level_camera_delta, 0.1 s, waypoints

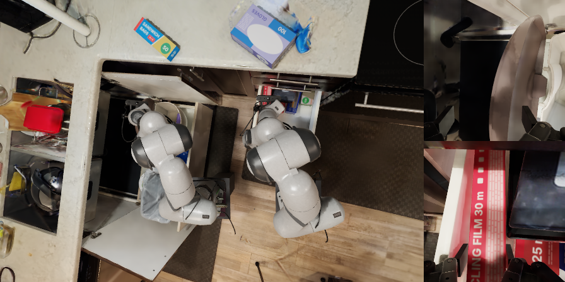R -1 1304 190, -3 92 39, 100 6 -7, 52. L -798 1207 132, -58 81 10, 81 59 -5, 88. Camera 1775, -24 97 -1, 97 24 0

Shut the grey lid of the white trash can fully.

R501497498499500501501 L503499500500500499501
